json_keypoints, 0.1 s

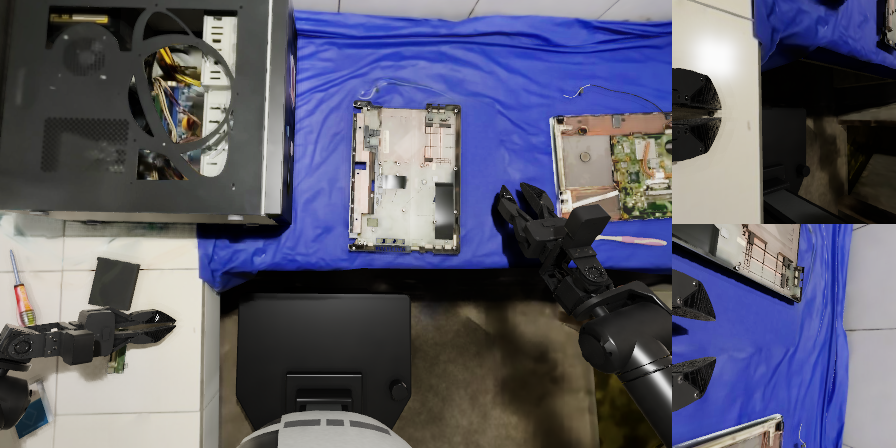R 445 -395 57, 78 11 -61, 14 -99 0, 36. L 155 327 11, -1 -71 -70, -100 1 0, 6. Camera 301 -1 843, 8 -3 -100, 1 -100 3
{"right": {"points": [351.2, -408.1, 130.5, 441.3, -366.9, 57.2, 449.1, -422.4, 57.1]}, "left": {"points": [156.5, 411.8, 95.5, 142.4, 326.7, 11.0, 168.3, 326.4, 11.0]}}

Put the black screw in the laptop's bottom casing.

{"right": {"points": [351.3, -408.1, 130.6, 441.3, -366.3, 57.4, 449.4, -422.6, 57.3]}, "left": {"points": [155.2, 412.5, 100.1, 144.3, 328.0, 15.1, 164.3, 327.7, 15.1]}}
